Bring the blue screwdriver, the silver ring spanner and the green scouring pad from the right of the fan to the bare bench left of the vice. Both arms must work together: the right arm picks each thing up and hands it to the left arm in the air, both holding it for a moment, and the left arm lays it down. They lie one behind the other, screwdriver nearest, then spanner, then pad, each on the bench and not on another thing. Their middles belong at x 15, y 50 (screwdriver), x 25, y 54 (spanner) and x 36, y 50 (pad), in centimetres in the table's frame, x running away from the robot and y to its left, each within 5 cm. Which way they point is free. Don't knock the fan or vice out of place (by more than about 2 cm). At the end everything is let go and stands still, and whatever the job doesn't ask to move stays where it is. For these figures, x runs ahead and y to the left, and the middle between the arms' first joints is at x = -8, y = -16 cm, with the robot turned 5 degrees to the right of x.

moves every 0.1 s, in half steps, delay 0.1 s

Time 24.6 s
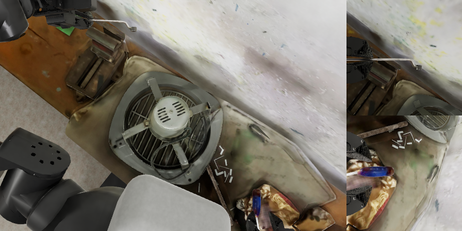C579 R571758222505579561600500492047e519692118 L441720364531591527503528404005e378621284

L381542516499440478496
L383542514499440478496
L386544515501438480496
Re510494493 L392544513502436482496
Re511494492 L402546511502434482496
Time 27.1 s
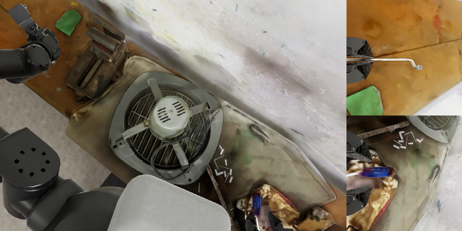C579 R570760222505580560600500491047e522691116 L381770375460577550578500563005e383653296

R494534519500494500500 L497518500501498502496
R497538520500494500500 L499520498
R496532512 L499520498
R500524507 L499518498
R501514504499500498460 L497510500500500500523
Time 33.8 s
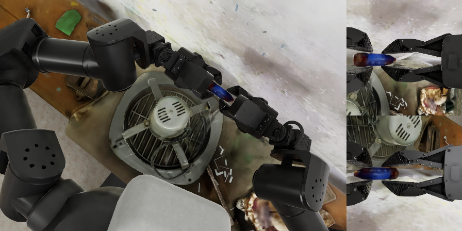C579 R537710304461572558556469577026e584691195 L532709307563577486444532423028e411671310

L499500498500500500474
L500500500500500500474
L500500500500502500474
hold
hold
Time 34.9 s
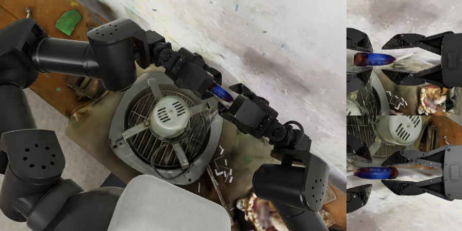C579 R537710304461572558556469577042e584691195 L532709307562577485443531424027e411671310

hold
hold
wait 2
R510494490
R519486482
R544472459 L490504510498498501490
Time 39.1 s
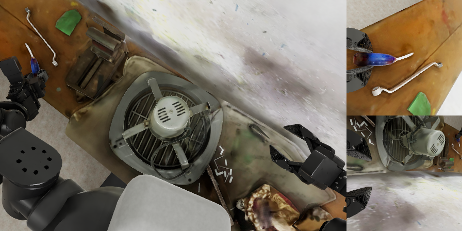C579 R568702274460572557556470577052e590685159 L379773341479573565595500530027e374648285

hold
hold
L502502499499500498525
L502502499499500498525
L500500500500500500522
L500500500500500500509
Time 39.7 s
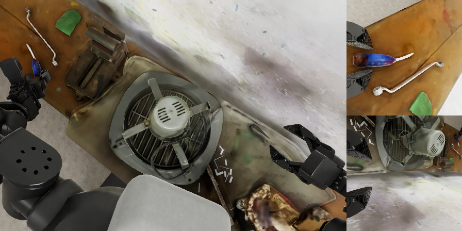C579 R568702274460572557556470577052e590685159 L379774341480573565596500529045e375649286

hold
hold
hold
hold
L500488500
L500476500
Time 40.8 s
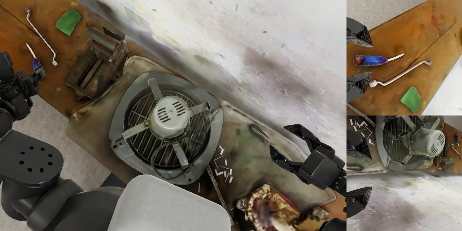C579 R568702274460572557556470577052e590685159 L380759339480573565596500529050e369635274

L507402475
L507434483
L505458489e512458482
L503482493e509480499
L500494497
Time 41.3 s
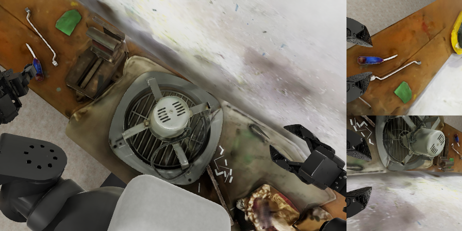C579 R568702274460572557556470577052e590685159 L381738333480573565596500529050e369617260

hold
hold
hold
hold
hold
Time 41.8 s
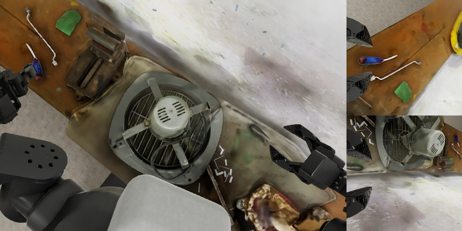C579 R568702274460572557556470577052e590685159 L381737333480573565596500529050e370616261

hold
hold
hold
hold
hold
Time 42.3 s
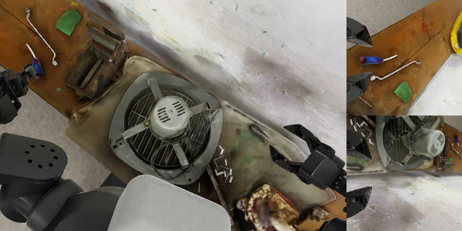C579 R568702274460572557556470577052e590685159 L381737333480573565596500529050e370616261

hold
hold
hold
hold
hold
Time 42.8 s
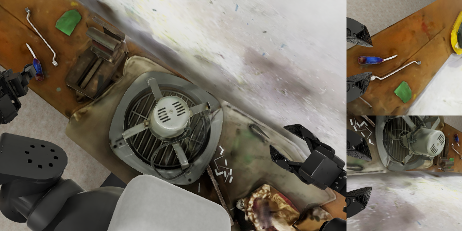C579 R568702274460572557556470577052e590685159 L381737333480573565596500529050e370616261

done
